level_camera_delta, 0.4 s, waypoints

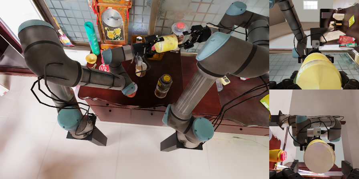R 268 572 609, -95 0 -30, 0 -100 0, 87. L 159 572 570, 95 0 30, -1 100 0, 82. Camera 957, 2 89 46, 100 -2 0

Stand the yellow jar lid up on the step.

R442498479500500500500 L500500500500500500460
